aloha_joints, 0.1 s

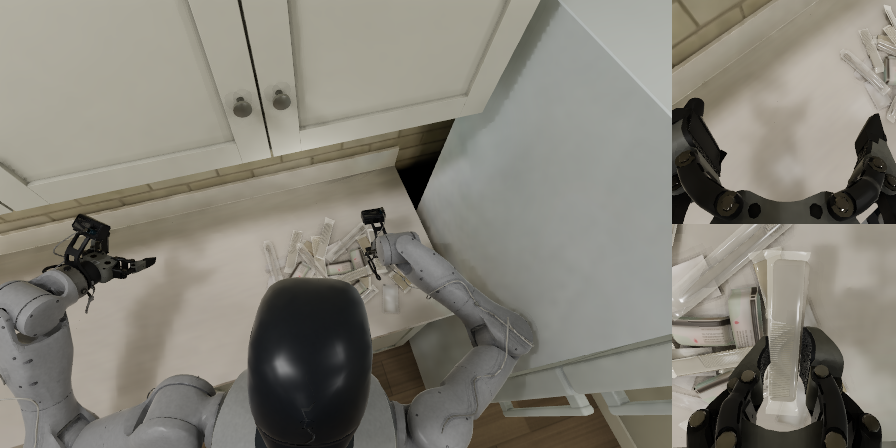R joints -10 -43 20 -104 -20 40 78, 490 -170 85, 40 11 -91, 26 -97 0, 28. L joints 111 -31 -161 -116 -7 -18 -81, 354 460 309, 76 -29 -58, -34 -94 2, 121. Camera 22 -35 1120, 47 0 -88, 5 -100 2
[1.940, -0.547, -2.815, -2.022, -0.119, -0.307, -1.411, 1.00, -0.182, -0.754, 0.343, -1.823, -0.353, 0.697, 1.354, 0.23]

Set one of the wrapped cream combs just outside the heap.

[1.940, -0.547, -2.815, -2.022, -0.119, -0.307, -1.411, 1.00, -0.178, -0.751, 0.342, -1.828, -0.356, 0.701, 1.356, 0.00]
